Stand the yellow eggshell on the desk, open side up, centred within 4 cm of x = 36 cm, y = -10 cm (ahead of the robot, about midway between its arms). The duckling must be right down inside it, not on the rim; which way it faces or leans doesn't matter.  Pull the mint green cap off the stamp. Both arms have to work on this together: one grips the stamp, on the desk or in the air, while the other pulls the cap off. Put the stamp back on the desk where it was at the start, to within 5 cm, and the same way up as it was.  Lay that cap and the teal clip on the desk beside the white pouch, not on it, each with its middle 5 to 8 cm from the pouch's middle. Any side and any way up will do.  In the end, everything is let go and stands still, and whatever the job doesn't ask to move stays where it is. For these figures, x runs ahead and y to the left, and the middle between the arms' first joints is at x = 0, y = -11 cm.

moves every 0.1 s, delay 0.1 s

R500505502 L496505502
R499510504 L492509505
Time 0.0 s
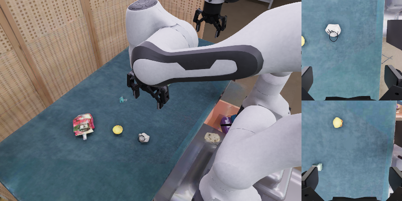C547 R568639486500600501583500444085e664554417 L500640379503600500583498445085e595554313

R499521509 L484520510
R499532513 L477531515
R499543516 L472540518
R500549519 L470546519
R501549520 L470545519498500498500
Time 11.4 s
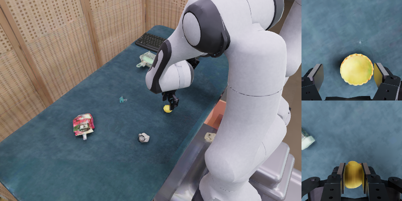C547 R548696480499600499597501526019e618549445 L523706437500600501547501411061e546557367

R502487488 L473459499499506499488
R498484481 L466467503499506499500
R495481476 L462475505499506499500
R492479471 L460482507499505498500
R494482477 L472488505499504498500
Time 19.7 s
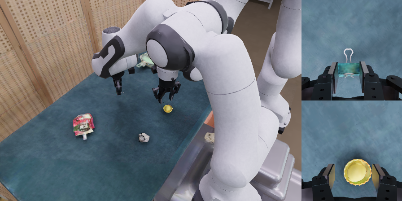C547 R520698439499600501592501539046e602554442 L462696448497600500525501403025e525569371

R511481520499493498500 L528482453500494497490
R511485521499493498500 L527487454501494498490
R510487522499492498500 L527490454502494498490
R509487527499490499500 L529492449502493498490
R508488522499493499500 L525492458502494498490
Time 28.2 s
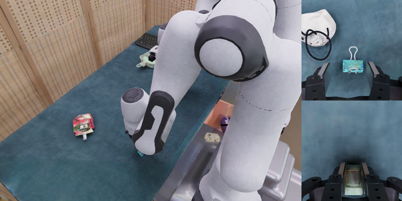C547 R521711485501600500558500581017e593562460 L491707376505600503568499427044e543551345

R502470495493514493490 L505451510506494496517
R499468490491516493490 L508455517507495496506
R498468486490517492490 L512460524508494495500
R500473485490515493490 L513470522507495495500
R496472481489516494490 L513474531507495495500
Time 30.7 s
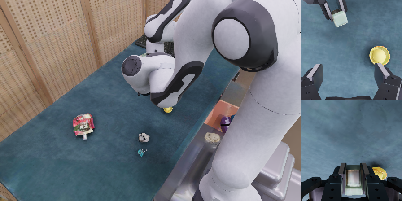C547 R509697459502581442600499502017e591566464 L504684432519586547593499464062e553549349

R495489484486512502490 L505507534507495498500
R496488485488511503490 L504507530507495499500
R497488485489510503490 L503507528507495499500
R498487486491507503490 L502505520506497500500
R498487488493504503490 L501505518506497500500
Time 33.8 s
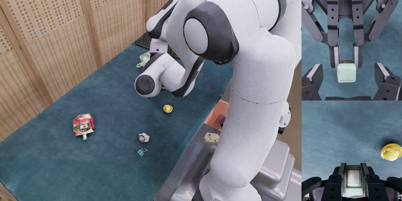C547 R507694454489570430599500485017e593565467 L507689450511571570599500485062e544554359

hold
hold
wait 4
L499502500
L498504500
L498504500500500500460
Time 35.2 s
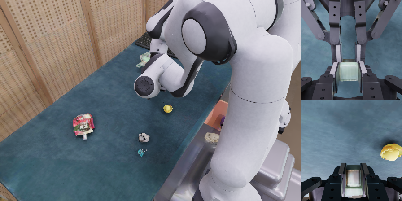C547 R507694454489570430599500485017e593565467 L506690450511571570599500485022e543554360

L500500500500500500478
L500500500500500500478
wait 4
R499501501 L500497499
R499502501 L499495497
R499504503 L499492494
R500505504 L499489492
R500507506 L498485488
R500508507 L498481484
R501510509 L498477480
R502512511 L497472476
R506509518508500498490 L498475468493499501490
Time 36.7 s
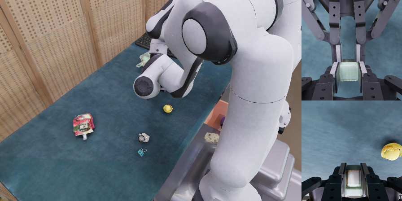C547 R507694454489569429599500485017e592566467 L506690449511571570599500484022e544554359

R510506525516500497490 L498478460486499502490
R517502535522500496490 L498483448481498503490
R524493535524500495490 L502491441479498504490
R524486526521499496490 L505495448483498503490
R529483527520500496490 L506500446484498503490
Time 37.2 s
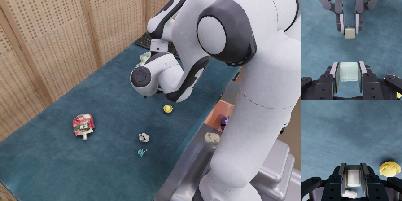C547 R508697462490577438599501484017e593565466 L503687440510580560599500483022e549551354

R533485530520500496490 L505502445484498503490
R535488534520500495490 L503503442483498503490
R536495535521500495490 L502506441483498504490
R534500535521500495490 L501509441483498504490
R532504531520500496490 L501511444484498504490
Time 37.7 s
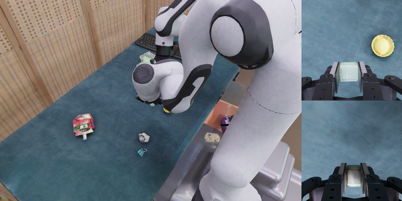C547 R516694475493589455599501485017e599559461 L504691422509591541599498483022e554549350

R524502521515500497490 L501506458488498504490
R519505514515500497490 L501508466488498504490
R514507510516500497490 L500509473488498505490
R512508508516500497490 L500511476487498505490
R510507505515499498490 L500512479489498504490
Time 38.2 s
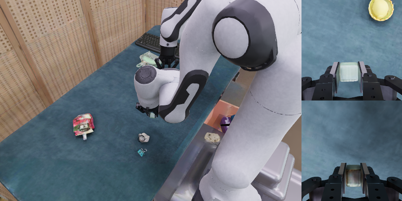C547 R522698482495595468599500484017e601558459 L504696411507596529599498483022e554549349

R509503504512499498490 L501510484491498503490
R507502504513500498490 L500511488490498503490
R506502505514500498490 L499511490489498504490
R505503504515500498490 L499512492488498504490
R504503502515500499490 L499512493489498504490
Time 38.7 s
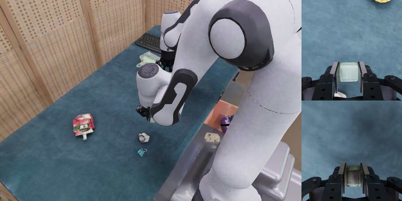C547 R524702483498598482599499485017e599558457 L504699407505599515599498483022e552549349

R504503501515500499490 L499512494489498504490
R503503501516500499490 L498511496488498504490
R503501501512500499490 L498508499491498503490
R501499500508500500490 L498505501495498502490
R501498501505499501490 L499502503498498501490
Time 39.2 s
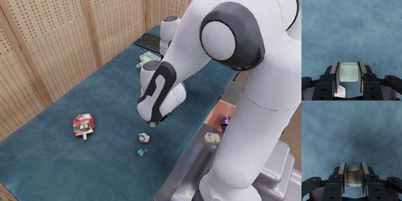C547 R525704483501600496599498484017e598558454 L504703404501600502599499483022e549550351

R500497503505499501490
R501497503505500501490
R500497502504500501490
R500497501504500502490
R500497500504499502490
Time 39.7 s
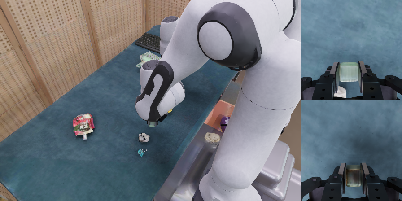C547 R525704484502600497599498485017e597558454 L504704405501600501599499484022e548551352

R500497500504499502490
R501497500503499501490
R501497500503499501490
R500497500503499501490
R500497500503499501490
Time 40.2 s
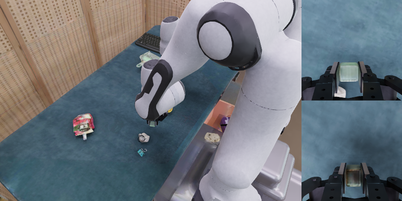C547 R525704484501600497599498485017e597558454 L504703405500600500599500485022e548551352

R500504500503499501490 L500507500
R499511501504499501490 L499515500
R498517501504499501490 L499521501
R498521501504499501490 L498525503
R497519501503500501490 L498523505
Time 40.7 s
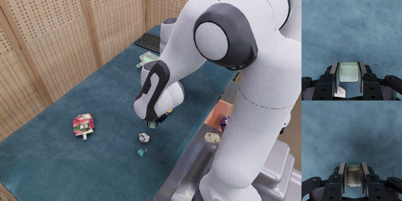C547 R525706484501600497599499485017e596559454 L504705404500600499599500485022e546551353

R497516501503500501490 L498520505
R495510502503500501490 L498514505
R494505502503500502490 L498510505
R493502503503500502490 L499506505
R494502503503500502490 L499503504
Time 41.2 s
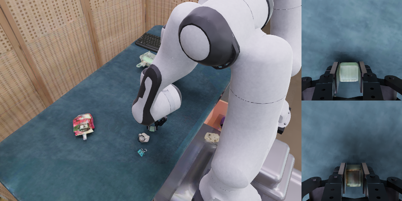C547 R526712484501600497599498485017e593561456 L504712404501600498599499485022e540555357

R494502502503500501519 L499502504502501501518
R494502502503500501519 L499501504502501501518
R495502502503500501519 L499501503502500501518
R494502502503500501511 L499501503502500501512
R494501503503500502500 L499501503
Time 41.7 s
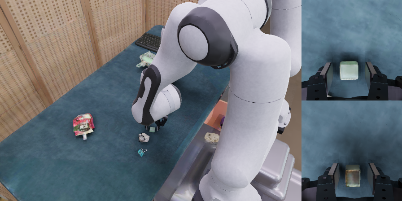C547 R526712484501600497599498485036e593562456 L504712405501600498599499485040e540555358

R493500503503500502500 L499501503
R493499503503499502500 L499501503
R494499502503499501500 L499501503
R494499502503499501500 L500501503
R494499502503499501500
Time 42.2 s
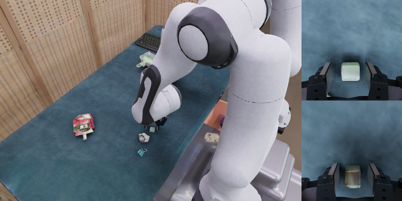C547 R526712484501600498599499485036e592562456 L504712405500600499599500485040e539555358

R494499502503499501500
R494493502503499501500 L501495500
R494488502503500501500 L500489499
R495476501 L500476499
R498464501 L500464499
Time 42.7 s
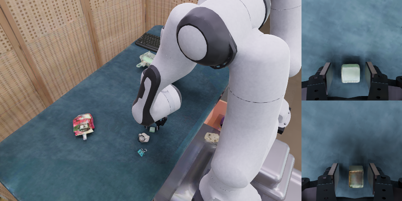C547 R525712484501600499599499485036e593561456 L504712406500600500599500485040e540555357

R501447500501500500540 L500446498500500500540
R504433500501500500540 L500432496500501500540
R506423501501500500540 L499422491500502500540
R509420502501500500536 L499418488500502501533
R514429505500500500524 L498427482500502501521
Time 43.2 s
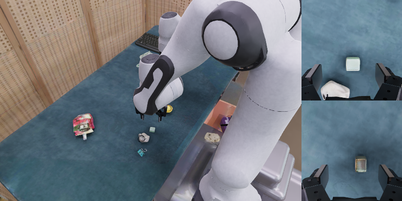C547 R522696485500600500599500485067e601556452 L502697407500600500599500486070e552550349

R517439510500500500512 L497437479501502500509
R518461511 L498459478
R517478510 L499477479
R516491508 L501490481
R515496505 L503497482
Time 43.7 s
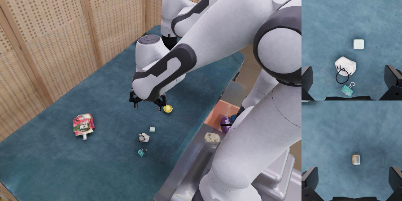C547 R525679489500600501599501484085e614550447 L499679404498600500599502486085e567547337

R514497503 L505498485
R512497500 L506497487
R511497498 L506496490
R510497497 L507496491
R510497497 L507496491
